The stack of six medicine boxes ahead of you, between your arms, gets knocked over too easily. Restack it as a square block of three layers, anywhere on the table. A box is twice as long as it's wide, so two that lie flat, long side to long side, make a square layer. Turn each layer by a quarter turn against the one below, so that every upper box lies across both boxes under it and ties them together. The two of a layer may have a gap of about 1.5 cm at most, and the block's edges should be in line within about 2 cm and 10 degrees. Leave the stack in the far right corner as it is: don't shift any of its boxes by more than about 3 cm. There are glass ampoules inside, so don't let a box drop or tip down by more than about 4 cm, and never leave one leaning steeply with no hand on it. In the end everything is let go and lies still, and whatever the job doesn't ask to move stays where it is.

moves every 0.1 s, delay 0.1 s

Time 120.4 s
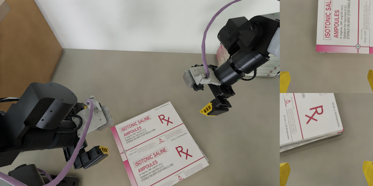C562 R538611301452586484482508598093 L467605276544586524550499413094

R529473511501529491500 L477478517497488503500
R529474510500529492500 L476477515497488503500
R529475508501529492500 L475477514497489503500
R529474508501529493500 L474479513497489503500
R528475507502528493500 L474480511497489503500
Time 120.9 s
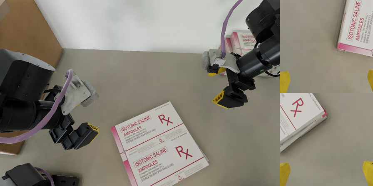C562 R548602305456590499517510598093 L458597285538587531565498424094

R527474507503527494500 L475481510497489502500
R520482505503519495500 L482486507499492502500
R514488503502512496500 L488491504500495502500
R509494502501507497500 L492494503501498502500
R508495502501504498500 L492493505502497502500
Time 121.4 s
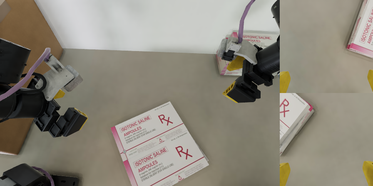C562 R556597307462592507541510591093 L451591289533587536574499433094

R507496503502503498500 L493493505502497502500
R505496504503502498500 L495493504502498501500
R503497504503502498500 L495493503
R502497504503501498500 L496494503
R503497504503501498500 L497494502
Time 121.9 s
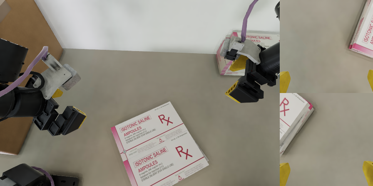C562 R557596306462592507542511590093 L450591290532587537576499435094

R503497505504502498500 L497493502
R502497505504502498500 L497494502
R502497505504501498500 L497494502
R503497505504501498500 L497494502
R503497505504501498500 L497494502
R502497505504501498500 L497494502
R502497505504502498500 L498494501
R502497505504502498500 L498496500
R503497505504501498500 L498499499
R503497505504501498500 L498500499
